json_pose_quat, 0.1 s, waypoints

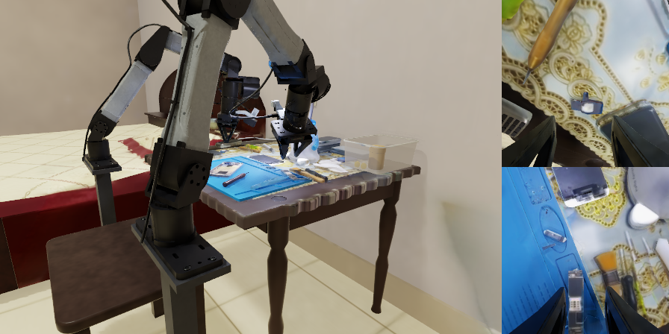R 389 -146 58, 22 41 -89, 94 -34 8, 36. L 399 187 50, -4 7 -100, -63 -78 -3, 49. Camera -151 -736 241, 55 79 -27, 82 -58 0
{"right": {"position": [0.389, -0.146, 0.058], "rotation": [0.105, -0.789, -0.566, -0.215], "gripper": 0.036}, "left": {"position": [0.399, 0.187, 0.050], "rotation": [0.025, -0.942, 0.334, 0.029], "gripper": 0.049}}

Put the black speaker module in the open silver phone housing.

{"right": {"position": [0.378, -0.153, 0.012], "rotation": [0.120, -0.800, -0.563, -0.172], "gripper": 0.035}, "left": {"position": [0.391, 0.187, 0.012], "rotation": [0.033, -0.934, 0.349, 0.073]}}
